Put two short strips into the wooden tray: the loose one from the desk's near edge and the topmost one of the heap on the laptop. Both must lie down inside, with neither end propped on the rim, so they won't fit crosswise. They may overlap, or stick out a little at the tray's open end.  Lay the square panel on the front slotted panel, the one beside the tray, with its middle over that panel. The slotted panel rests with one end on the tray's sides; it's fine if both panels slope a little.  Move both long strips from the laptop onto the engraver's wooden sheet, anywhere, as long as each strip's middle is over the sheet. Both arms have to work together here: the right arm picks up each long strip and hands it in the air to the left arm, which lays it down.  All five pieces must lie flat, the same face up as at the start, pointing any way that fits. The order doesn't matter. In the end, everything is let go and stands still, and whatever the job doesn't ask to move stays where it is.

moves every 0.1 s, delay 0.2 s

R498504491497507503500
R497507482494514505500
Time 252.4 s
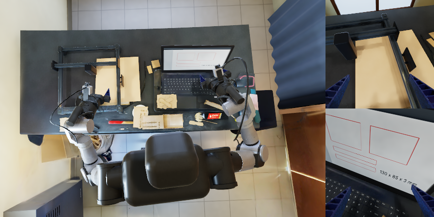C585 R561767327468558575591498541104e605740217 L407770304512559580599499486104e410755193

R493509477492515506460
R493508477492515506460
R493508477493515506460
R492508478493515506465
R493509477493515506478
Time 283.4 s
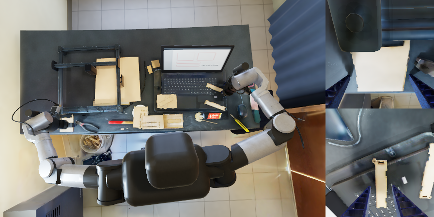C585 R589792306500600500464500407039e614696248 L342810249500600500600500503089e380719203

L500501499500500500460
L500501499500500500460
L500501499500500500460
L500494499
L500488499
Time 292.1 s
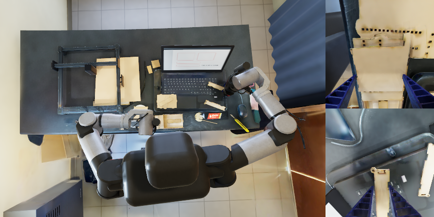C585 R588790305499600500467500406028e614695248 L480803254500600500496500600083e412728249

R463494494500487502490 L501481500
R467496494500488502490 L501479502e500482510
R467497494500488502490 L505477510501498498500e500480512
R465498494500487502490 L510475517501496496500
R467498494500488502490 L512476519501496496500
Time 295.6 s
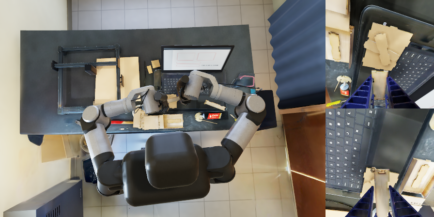C585 R521784291492600497528500404028e591710269 L503784285525596508469500595025e421722257

hold
R500501500500500500514
R500501500500500500514
R500500500500500500511
hold
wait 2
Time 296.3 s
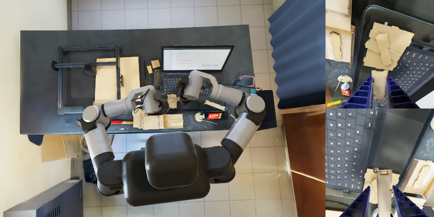C585 R522784291492600498528500404040e592709268 L504784285525596507470501595025e420722257

hold
R514496502 L485501500
R528493505 L470502499
R522495506 L478502498
R521499499501505500500 L489501499500494499490
R530502495500509499500 L489501500501489499490
R537504495500511498500 L486502501501488500490
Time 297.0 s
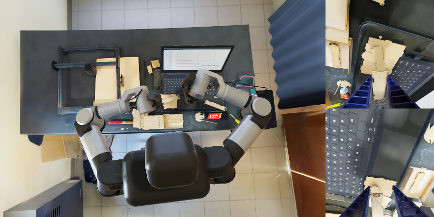C585 R531783292491600498526500403040e598706264 L495784285525596509466500594025e414721254

R521502497500507499500 L492501500500493500490
R522503495500507499500 L490502501500493500490
R529504493500509499500 L485502503501489499490
R536506491500510498500 L483503502500488499490e489508488
R522504495500507499500 L490502501500493500490e494507492
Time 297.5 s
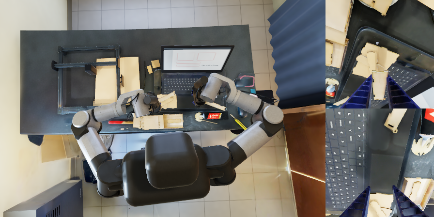C585 R546785289494600499509499400040e607702256 L489785287524596516449499586025e410723251

R523504495500507499500 L488502502500492500490
R529505494501509499500 L484502503500489499490
R536506491500511498500 L481503503500488500490
R523504494500507499500 L489502502501493500490
R523504494500507499500e507492485 L488502502501493500490
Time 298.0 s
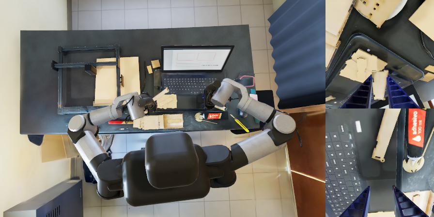C585 R561788285496600500493499400040e614695246 L482786288521596520434499575025e405724246

R529505493500509499500e508487482 L484503503500489499490
R536506492500511498500 L481503504500488499490
R524504495500507498500 L488502502500492500490
R525505493500507498500 L488502502500492500490
R531506493500509499500 L484502503501490500490
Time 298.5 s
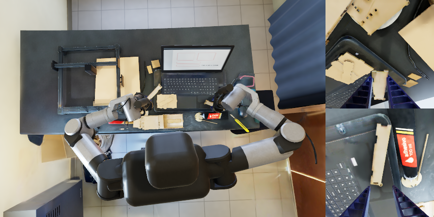C585 R574790282498600500479500402040e618687238 L475787290518595524423499563025e401725242

R538507489499511498500 L481503504501488500490e494507488
R525505494500507498500 L488502501500492500490e497507492
R510502497 L484503502500489499490
L476503506501484499490
L471505506500481499490
